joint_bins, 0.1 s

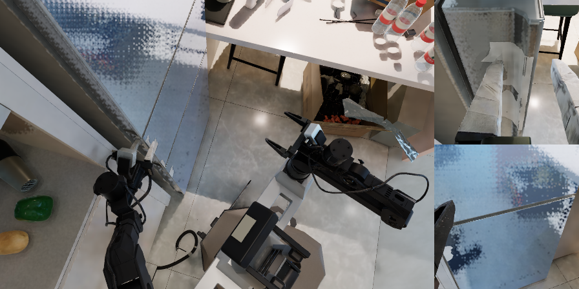R joints 1 0 0 0 -1 1, 126 -327 15, 100 0 -3, 0 -100 -1, 101. L joints -32 125 -69 -44 -32 10, 414 -51 11, 39 -90 -22, -92 -39 -1, 41. Camera 90 31 808, 18 -25 -95, -81 -59 0

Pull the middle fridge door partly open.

128 128 128 128 128 128 255 129 127 128 130 128 129 102
